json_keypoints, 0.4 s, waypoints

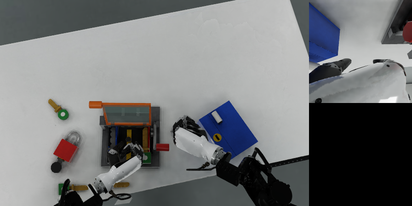R 382 -133 100, 66 -9 -74, 20 98 6, 40, tips -18 113 202, -18 176 219, -32 110 174, -53 115 167, -72 125 156. L 365 52 79, 81 -20 -55, -25 -97 -2, 35, tips 30 111 190, 32 182 200, 39 126 148, 60 131 142, 81 134 135. Camera 170 16 1276, 25 -6 -97, -24 -97 0
{"right": {"points": [302.6, -122.4, 189.0, 376.2, -162.5, 98.2, 388.0, -103.9, 101.5], "thumb": [-18.4, 113.0, 202.1], "index": [-18.3, 176.2, 219.4], "middle": [-31.6, 109.6, 174.0], "ring": [-52.8, 115.0, 166.8], "little": [-72.0, 124.9, 156.4]}, "left": {"points": [268.4, 75.6, 145.8, 358.6, 25.4, 78.7, 372.3, 78.8, 79.7], "thumb": [29.6, 111.4, 189.7], "index": [32.4, 181.9, 200.1], "middle": [38.6, 125.9, 148.2], "ring": [60.3, 130.7, 141.9], "little": [81.5, 134.4, 135.2]}}

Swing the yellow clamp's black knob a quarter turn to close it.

{"right": {"points": [302.6, -122.2, 189.1, 375.6, -165.2, 98.0, 388.5, -100.8, 101.7], "index": [-18.3, 176.0, 219.4]}, "left": {"points": [280.9, 71.1, 140.7, 370.4, 17.4, 74.2, 385.7, 76.3, 75.1], "thumb": [29.6, 111.7, 189.7], "index": [32.5, 181.4, 200.2]}}
